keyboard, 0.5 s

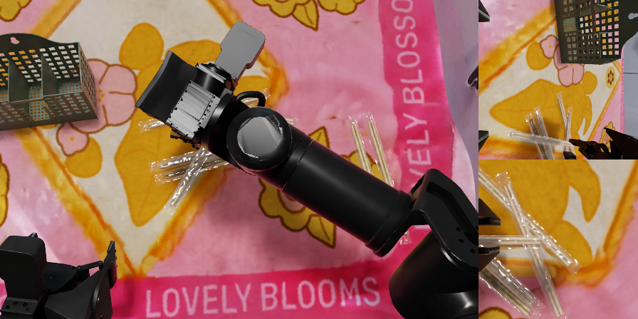R -43 892 329, 3 97 22, 86 8 -50, 21. L -235 859 142, 10 61 79, 99 -3 -11, 105. Camera 952, 0 96 29, 100 0 0

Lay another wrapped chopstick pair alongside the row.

R> f8 s4 k1 l2 x1
